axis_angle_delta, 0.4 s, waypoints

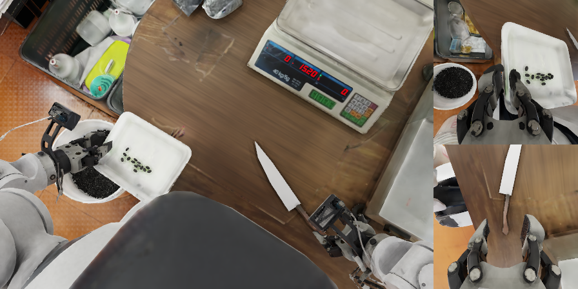R 283 -207 106, 7 51 -86, 97 -23 -6, 60. L 176 325 54, 70 -30 -64, 2 -89 45, 10. Camera 184 16 991, 14 8 -99, 52 -85 0

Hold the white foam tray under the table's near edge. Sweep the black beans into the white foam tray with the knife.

right position: 0.0 0.1 0.0; rotation: -0.16 0.30 0.94 0.2; gripper: 6.0
left position: 5.9 -3.0 0.1; rotation: -0.26 -0.68 -0.68 0.6; gripper: 0.0
